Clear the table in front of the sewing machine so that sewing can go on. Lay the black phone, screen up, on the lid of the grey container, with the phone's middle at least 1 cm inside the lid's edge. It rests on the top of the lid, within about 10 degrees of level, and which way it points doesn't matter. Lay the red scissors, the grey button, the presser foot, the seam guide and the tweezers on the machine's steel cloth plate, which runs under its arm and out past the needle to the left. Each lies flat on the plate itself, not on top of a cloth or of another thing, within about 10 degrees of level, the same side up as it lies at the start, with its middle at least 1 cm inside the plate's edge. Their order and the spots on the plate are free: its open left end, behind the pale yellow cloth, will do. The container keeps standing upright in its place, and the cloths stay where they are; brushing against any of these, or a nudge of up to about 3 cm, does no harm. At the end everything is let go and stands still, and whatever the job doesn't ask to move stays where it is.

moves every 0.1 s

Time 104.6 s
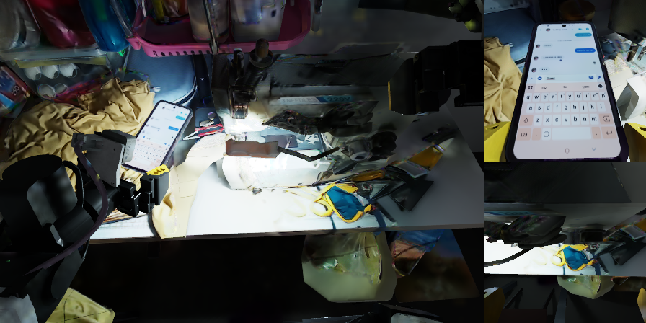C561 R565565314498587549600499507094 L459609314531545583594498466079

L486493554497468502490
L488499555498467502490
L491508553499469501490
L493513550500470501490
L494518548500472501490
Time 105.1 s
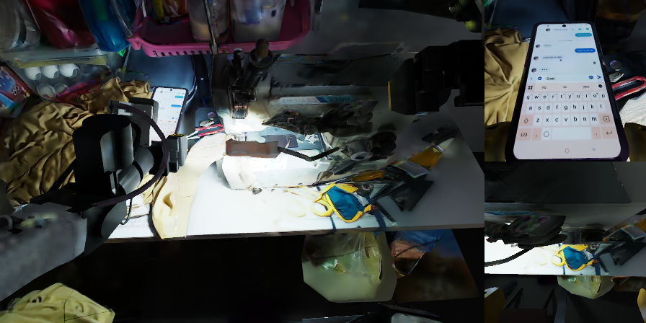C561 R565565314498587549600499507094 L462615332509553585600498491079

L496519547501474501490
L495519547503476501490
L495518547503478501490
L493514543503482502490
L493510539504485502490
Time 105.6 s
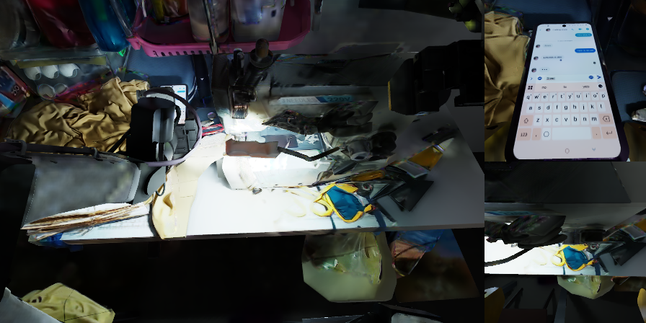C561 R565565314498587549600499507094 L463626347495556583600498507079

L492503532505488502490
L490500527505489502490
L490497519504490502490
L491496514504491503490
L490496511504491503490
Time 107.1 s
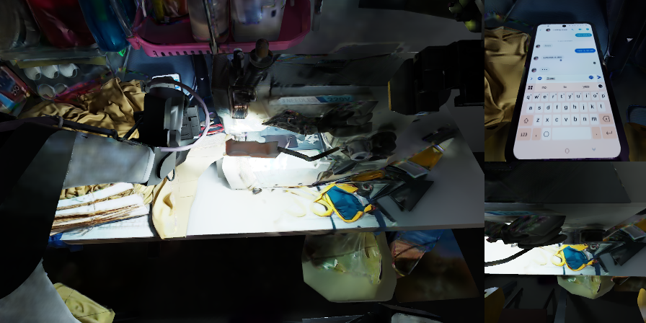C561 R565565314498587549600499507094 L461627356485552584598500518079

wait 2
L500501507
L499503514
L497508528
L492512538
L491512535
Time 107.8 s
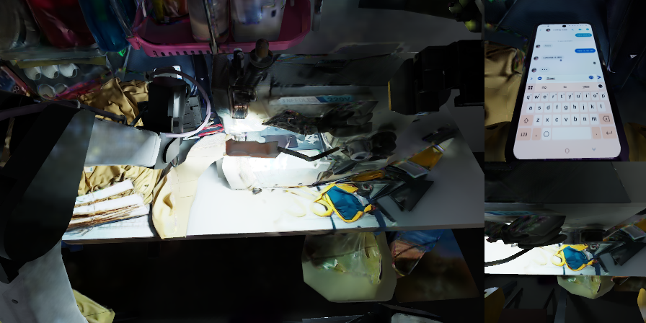C561 R565565314498587549600499507094 L461629366484551585598499519079

L493511525
L497510516498503501490
L498510513498503501490
L498510509498503501490
L497509506498502501490
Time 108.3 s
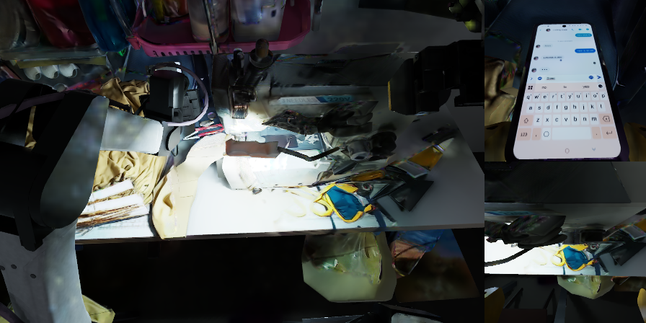C561 R565565314498587549600499507094 L459633373484551585598499519079

L497505503
L497502502
L497501501
L497501501
L497502501
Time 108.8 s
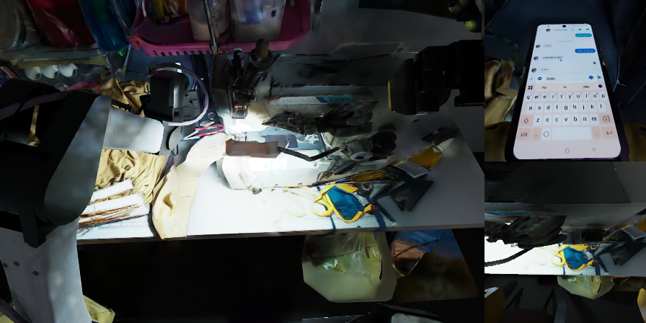C561 R565565314498587549600499507094 L459633374485551585598499518079

L498502501
L497502500
L497502499
L498501499
L497501499
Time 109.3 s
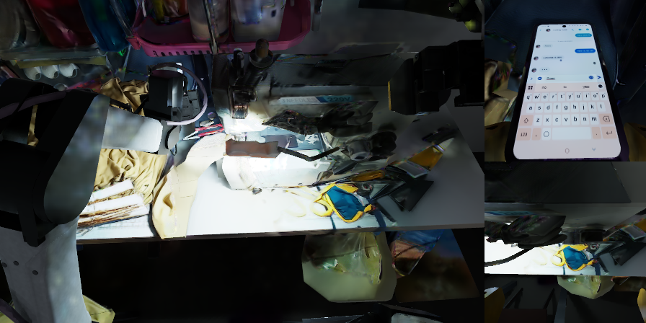C561 R565565314498587549600499507094 L459634374486552584599500516079

L497500499
L498500500
L498500499
L498500500499499500514
L498500500499499500508
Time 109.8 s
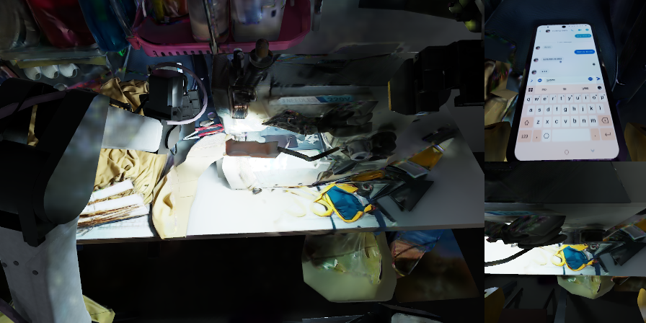C561 R565565314498587549600499507094 L460633374487552585599499516085

L498500499
L497504496
L497504496
L497504496
L497503497
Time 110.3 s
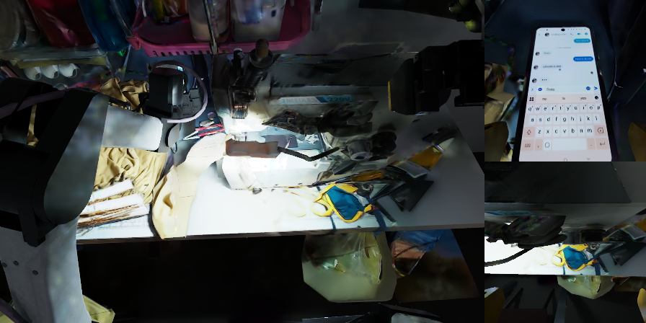C561 R565565314498587549600499507094 L460633375487552584599499516087

L498493494502499499500
L499483491504499499500
L501471482504499499500
L504459476504499499500
L506459474504499499500
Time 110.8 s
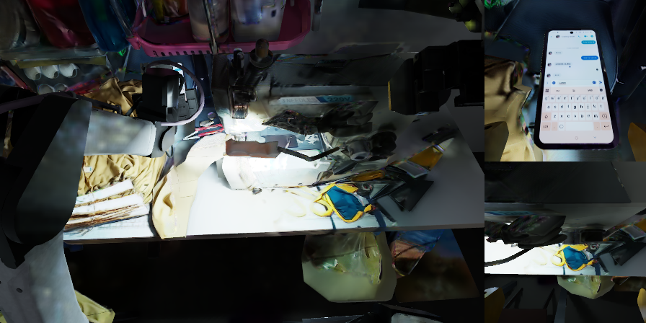C561 R565565314498587549600499507094 L458627369484551585598500519087

L510468474503500499500
L517476465502503498500
L522480455502505498500
L527482441503507498500
L527484434504507499500
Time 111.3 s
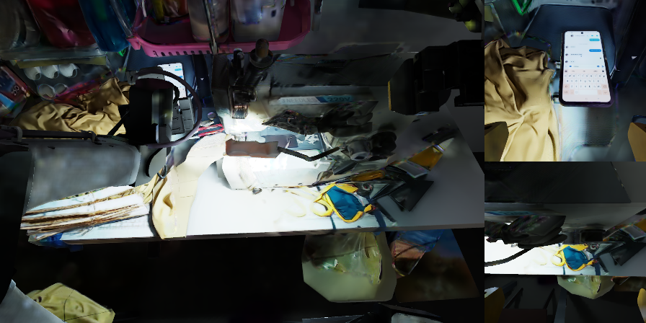C561 R565565314498587549600499507094 L458618351482549585598501520087

L528494430504507499488
L528502430504507498488
L529515432503507498482
L530522435502506497487
L534533441500505497483
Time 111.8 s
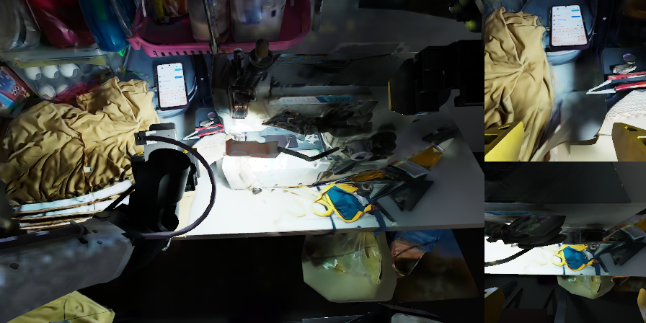C561 R565565314498587549600499507094 L468622322488545588599502512060

L537538446500504497488
L544543457499502497482
L546549463496501498487
L554542476497501497494
L566530489499500493500
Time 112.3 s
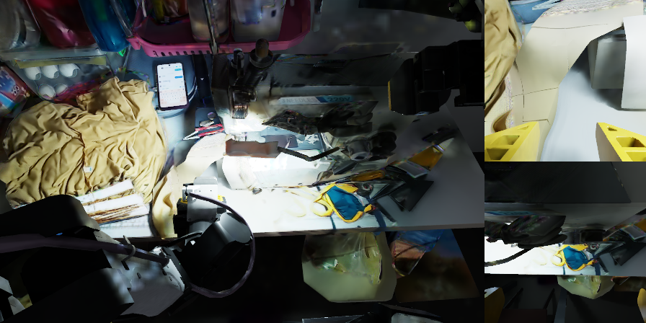C561 R565565314498587549600499507094 L486640307491549587600506507040

L574523501499500492500
L575521506498501492500
L564521512498501493500
L553523515498502494500
L535523513498502496500
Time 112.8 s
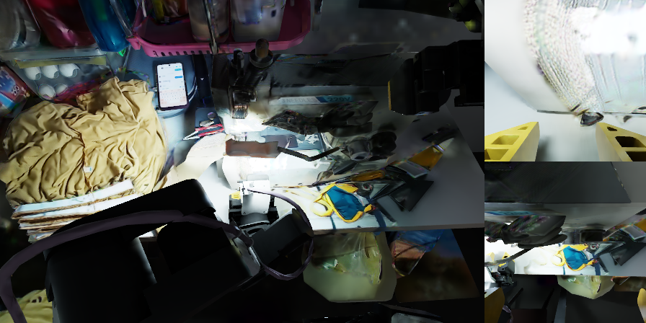C561 R565565314498587549600499507094 L509647313492550586600501508040

L524523509497503498500
L516517503497504499500
L512512500497504498500
L511509497498504498500
L512508495497505499500
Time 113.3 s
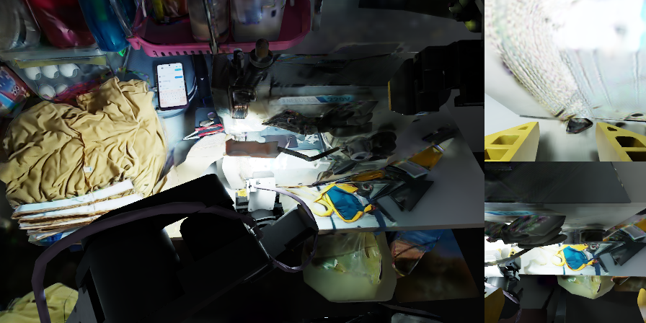C561 R565565314498587549600499507094 L512650317492550586600500509040

L511509495497505499500
L511509495497505500500
L510508495498504500500
L507505496498503500500
L505501497
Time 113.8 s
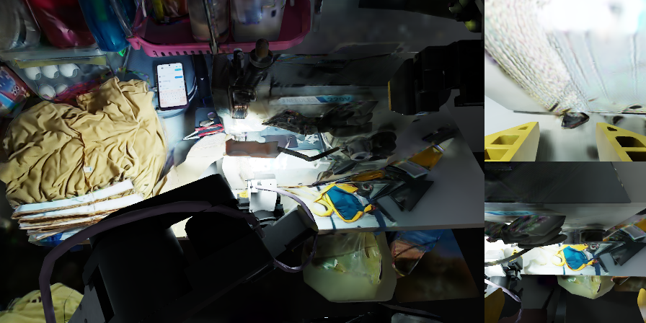C561 R565565314498587549600499507094 L514653316494552585600500507040

L504500498
L503499498
hold
hold
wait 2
L500506503
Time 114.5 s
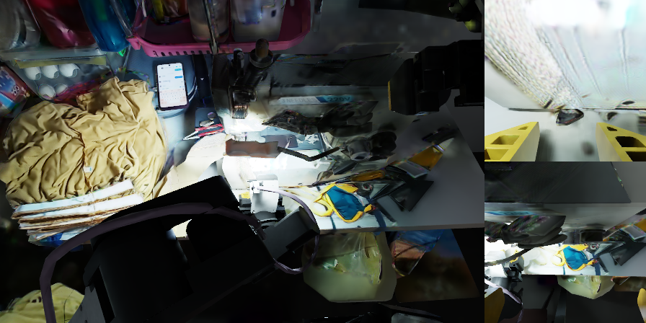C561 R565565314498587549600499507094 L515653316496552585600500505040

L500513505
L500518508
L497520509
L498514509
L496509510
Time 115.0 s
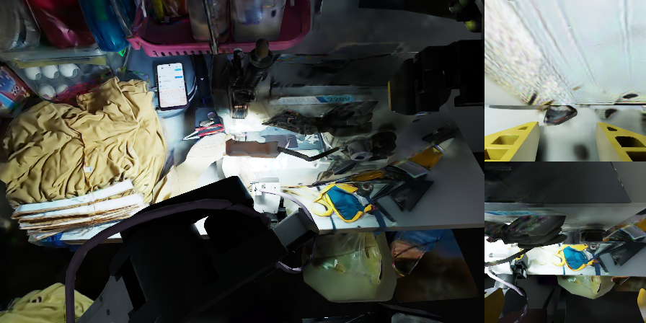C561 R565565314498587549600499507094 L516658317497552585600500504040

L496506509
L496505508
L495504506
L495504505
L495503504
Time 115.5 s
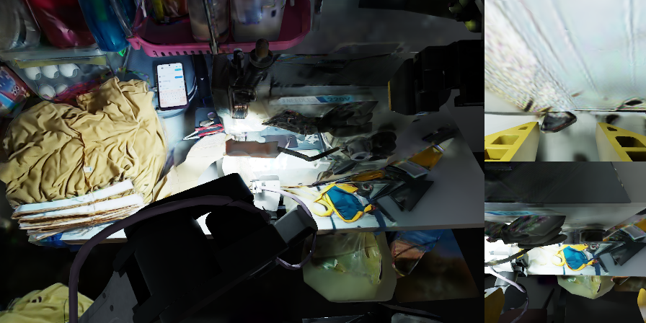C561 R565565314498587549600499507094 L517659319497552585600500504040

L495503504
L495503504
L495503504
L496503503
L498502501
hold
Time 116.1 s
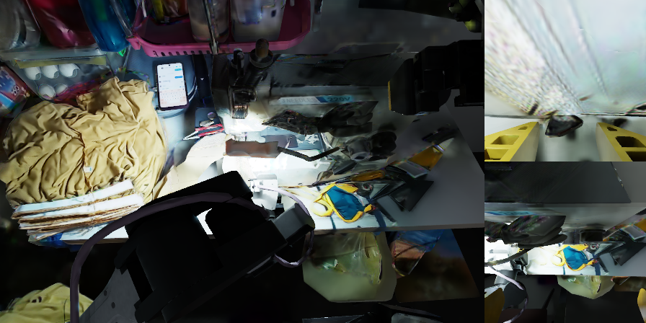C561 R565565314498587549600499507094 L515660320496552585600500505040

hold
hold
L499500502
L498500504
L498500504
L498500504
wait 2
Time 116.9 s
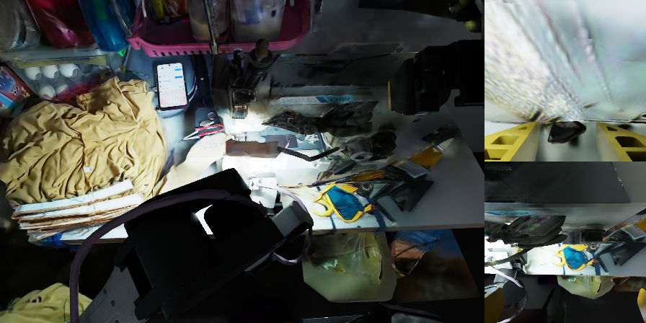C561 R565565314498587549600499507094 L515660321496552585600500505040

hold
hold
L500500501500500499495
L500500501500500499495
L499500501500499500494
L498500501500499500494
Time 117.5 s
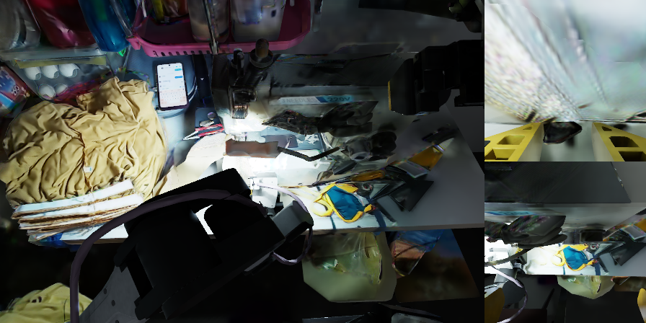C561 R565565314498587549600499507094 L516660321497553585600499504033

L497500501501499500494
L497500501501499500494
L497500501500499500494
L497500501500499500494
L497500501500499500494
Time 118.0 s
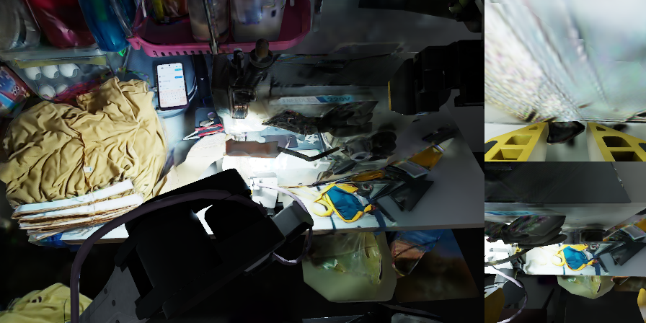C561 R565565314498587549600499507094 L516660321497552585600499504026

L498500501500499500495
L497500501500499500495
L499497499501499500507
L500495497
L501493492501499499500
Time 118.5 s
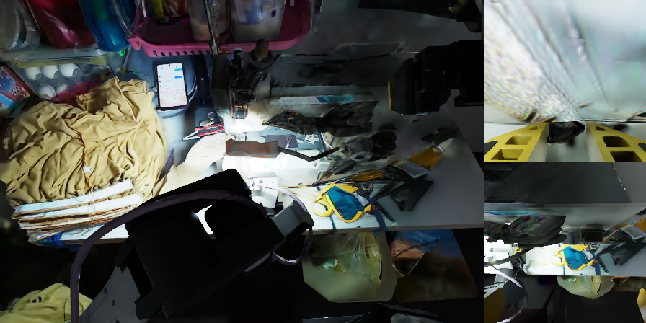C561 R565565314498587549600499507094 L516660321497552585600499504026

L502490488
L501492483
L501493479
L502496480
L503499481500502500500
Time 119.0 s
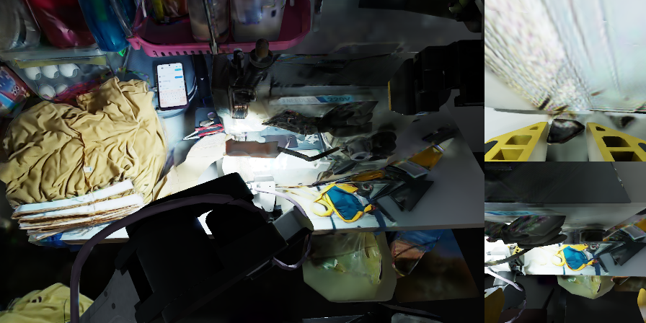C561 R565565314498587549600499507094 L514660319494551586600499507026

L500500500500500500500
L500500500
L503500498
L505500496
L506500495
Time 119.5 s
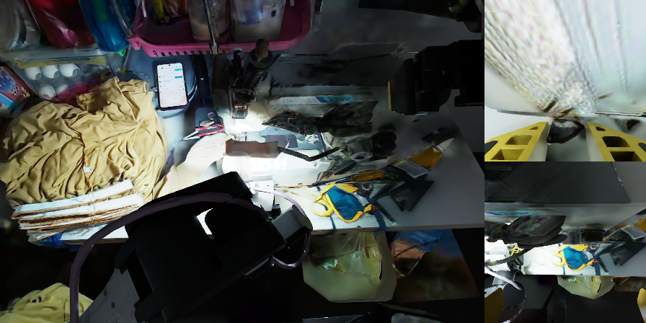C561 R565565314498587549600499507094 L513660319493551586600499509026

L506500495
L509499494
L512497494
L516496494500502499500
L521495492501503498500
L524495490501503498500
L523496489
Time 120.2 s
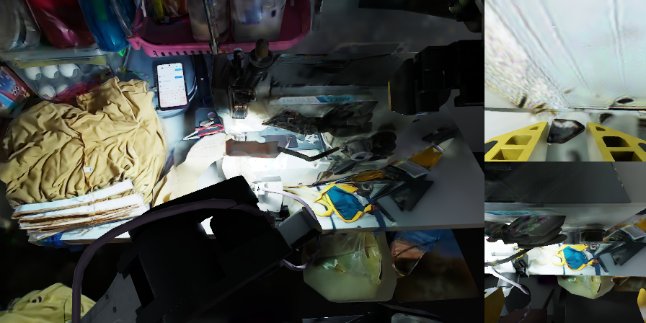C561 R565565314498587549600499507094 L519659318496552585600499506026

L520498489500501499500
L518499489500501499500
L513500491
L509501492
L505500494
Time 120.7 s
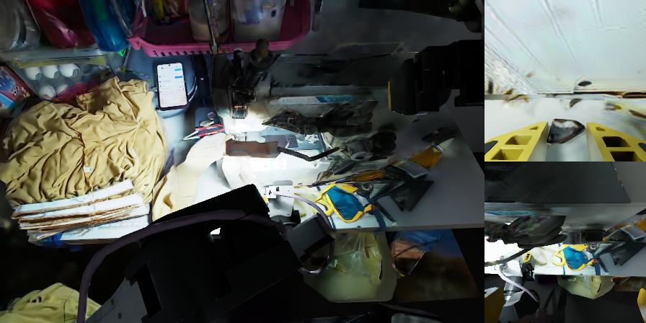C561 R565565314498587549600499507094 L524659316497553585600499504026

L503500495
L502499496
L502498496
L502498496
L502498496
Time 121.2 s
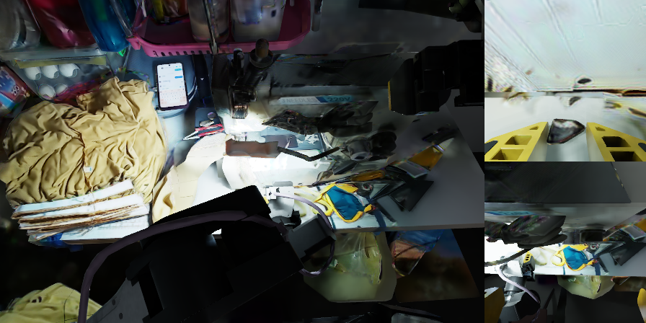C561 R565565314498587549600499507094 L524660315497553585600499504026

L502498497
L501499498
hold
hold
hold
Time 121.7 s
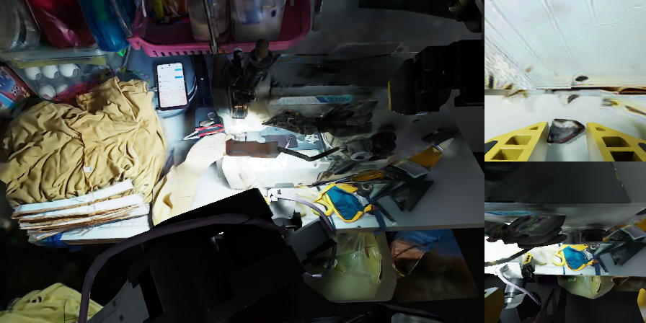C561 R565565314498587549600499507094 L525659315497552585600499504026

hold
L500501500500500501517
L501501500500500502517
L500501500500502501509
L499501501500504501500
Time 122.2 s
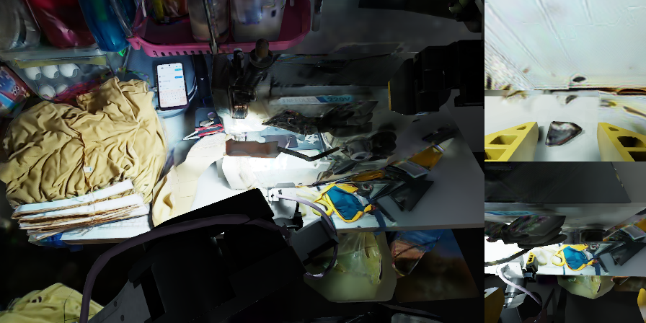C561 R565565314498587549600499507094 L526659315497551586600498504042

L498501502500508501500
L494504502498511504500
L495505501497512506500
L495504503497511506500
L496504503498508504500
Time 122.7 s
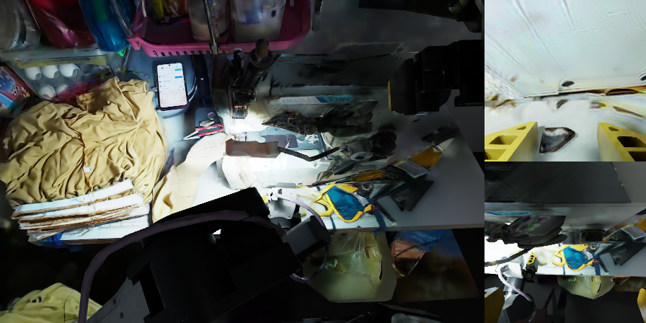C561 R565565314498587549600499507094 L526659315507550587600498493042

L497505501498506503500
L496505500497504503500
L494506500497503503500
L493505500498502502500
L493505500498501502500
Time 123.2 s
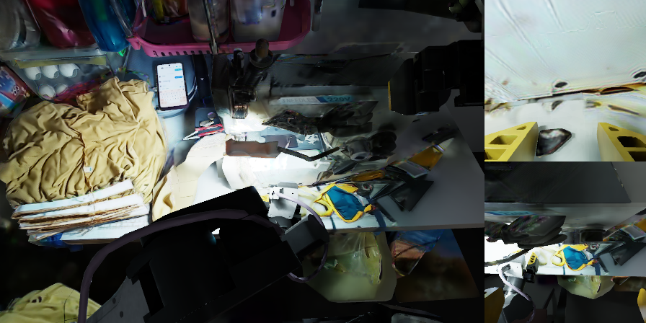C561 R565565314498587549600499507094 L527659316509550586599499490042

L493504501498501502500
L495503501
L497502500
hold
hold
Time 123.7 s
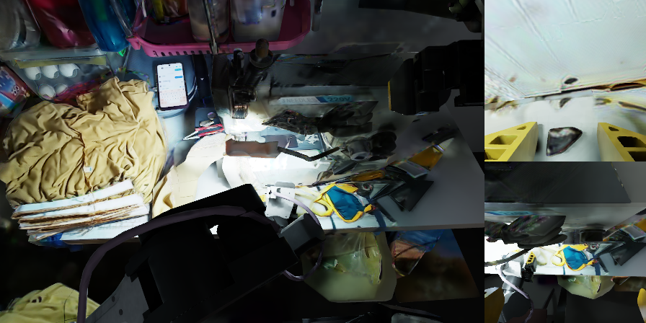C561 R565565314498587549600499507094 L525660316509552585599500489042

hold
L500499502
L499499503
L499499503500500500495
L499499503500500500495
L500499502500500500492
L500499501500500500492
